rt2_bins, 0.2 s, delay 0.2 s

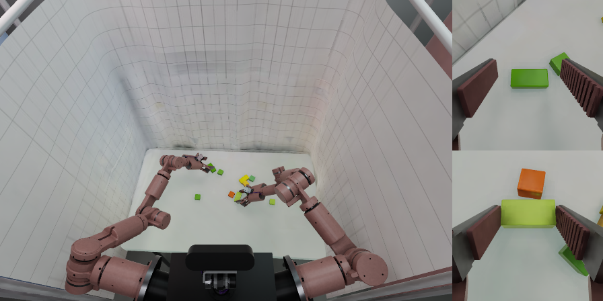R 444 -79 21, 20 58 -79, 94 -33 0, 56. L 628 88 70, 40 -56 -73, -82 -57 0, 66. Camera -132 -23 1340, 55 1 -83, 0 -100 -1

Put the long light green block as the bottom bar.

0 128 129 151 128 128 128 114 128 128 128 128 128 128 46
